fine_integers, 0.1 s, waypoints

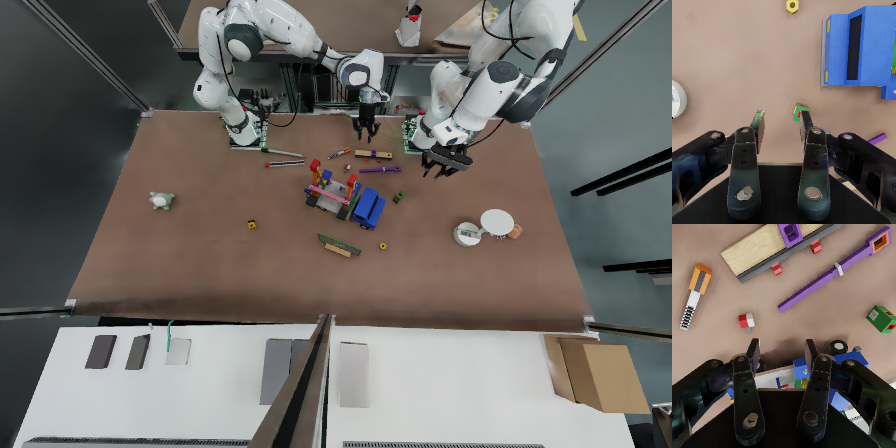R 139 155 178, 41 1 -91, 47 85 22, 48. L 452 368 365, 19 -8 -98, -42 -91 0, 32. Camera 877 25 1053, -31 0 -95, -2 100 0
13879,15530,17807,7358,26283,1721,4760,45153,36786,36524,30150,-6602,3115,3206

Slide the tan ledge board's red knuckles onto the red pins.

12773,18628,15561,6630,26124,1817,4756,45152,36784,36525,30171,-6593,3099,3204
